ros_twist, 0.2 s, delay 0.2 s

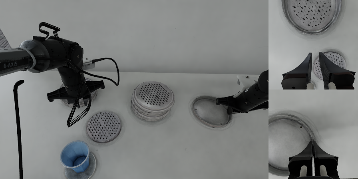R 386 -336 21, 30 -3 -95, -11 -99 0, 2. L 369 211 77, 14 6 -99, 39 -92 0, 16. Camera 23 48 496, 70 -3 -71, -1 -100 3

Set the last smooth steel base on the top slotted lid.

right_twist: {linear: {x: -0.001, y: 0.035, z: 0.119}, angular: {x: 0.00, y: -0.06, z: 0.07}}
right_gripper: {position: 0.000}
left_twist: {linear: {x: 0.000, y: 0.000, z: 0.000}, angular: {x: 0.00, y: 0.00, z: 0.00}}
left_gripper: {position: 0.016}
